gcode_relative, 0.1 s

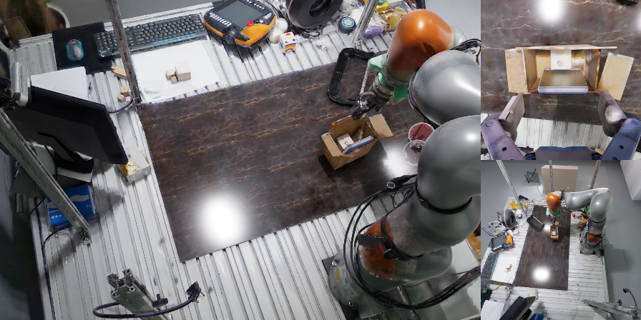R 444 -150 250, 7 1 -100, 13 -99 0, 79. Camera -88 536 1349, 40 -20 -89, -32 -94 7

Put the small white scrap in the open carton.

M2
